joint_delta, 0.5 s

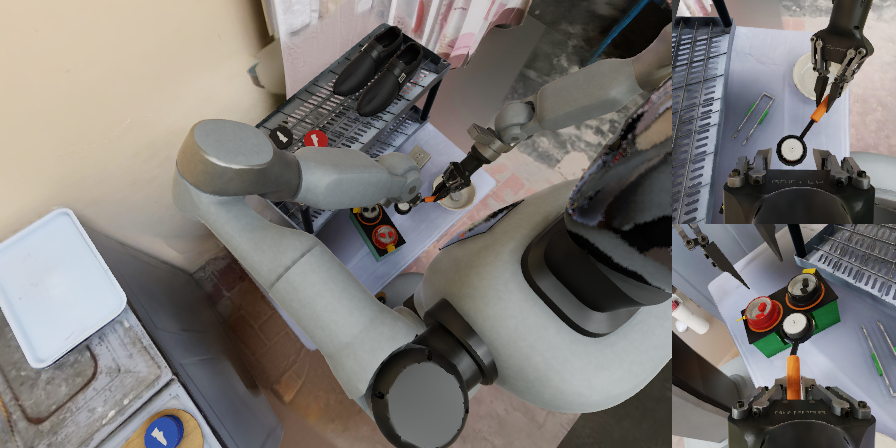R joints 22 13 -116 104 58 -1 -31, 240 -245 147, 4 66 -75, 83 -44 -35, 17. L joints 150 81 -83 -112 -109 26 -22, 282 -144 231, 7 -41 -91, -99 -16 0, 50. Camera 88 256 1091, 27 -21 -94, -62 -79 0

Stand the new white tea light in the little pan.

R470541515448492529472483 L495498497495497503500501
